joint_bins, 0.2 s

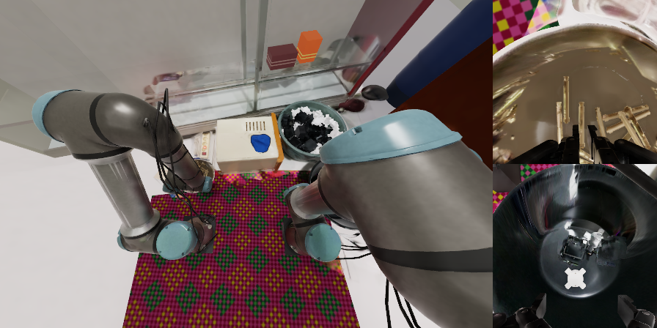R joints 16 -97 132 -125 -90 21, 227 -571 94, -1 0 -100, 100 -8 -1, 87. L joints 86 -51 148 -187 -91 61, 335 351 -159, 1 -2 -100, 91 41 0, 14. Camera 67 9 747, 38 1 -93, 2 -100 -1

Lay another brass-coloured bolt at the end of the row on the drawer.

128 128 128 128 128 128 255 128 132 127 125 128 128 42
